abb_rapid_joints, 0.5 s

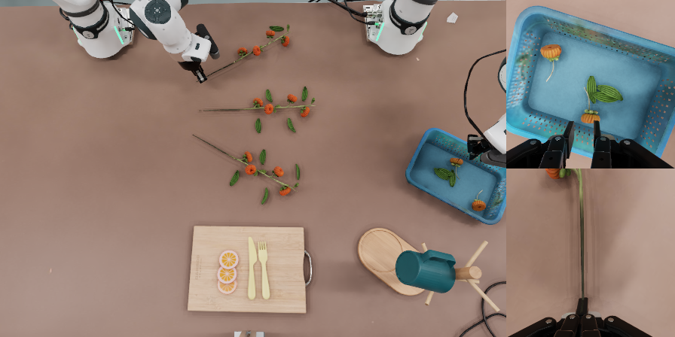R joints 26 14 38 -161 18 179 -73, 149 -163 17, -10 17 -98, 88 48 -1, 1. L joints 3 6 9 -136 2 144 25, 497 646 137, 1 3 -100, -25 -97 -4, 25. Camera 862 41 1059, -34 -2 -94, 0 100 -2
T_ROB_R: MoveAbsJ [26.0,14.3,38.0,-160.7,17.5,179.0,-73.0], vmax, fine, tool0;
T_ROB_R: g_MoveTo 1.2;
T_ROB_L: MoveAbsJ [3.2,6.2,9.2,-135.7,1.9,143.8,25.1], vmax, fine, tool0;
T_ROB_L: g_MoveTo 25.4;

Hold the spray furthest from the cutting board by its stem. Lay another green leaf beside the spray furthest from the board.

T_ROB_R: g_MoveTo 0.0;
T_ROB_L: MoveAbsJ [3.7,5.9,9.0,-135.4,-0.4,142.3,28.0], vmax, fine, tool0;
T_ROB_L: g_MoveTo 25.9;
